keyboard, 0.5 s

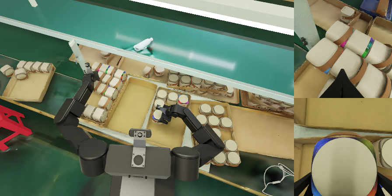R 103 1119 501, -53 84 14, 28 1 96, 83. L -401 1026 811, -4 62 78, 98 -14 16, 0. Camera 1279, 0 86 50, 100 0 0

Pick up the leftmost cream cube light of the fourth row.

R> a1 f1 x41 L> a17 f6 w20 k1 q6 l1
